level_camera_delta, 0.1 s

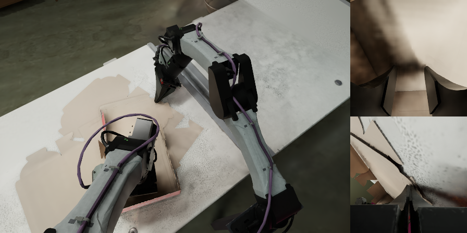R -63 669 419, -60 74 -30, 74 66 13, 0. L -79 666 136, -17 99 -2, -19 -1 98, 43. Camera 685, 0 89 46, 100 0 0

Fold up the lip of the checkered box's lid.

R494501525513500505500 L497505490495499501500
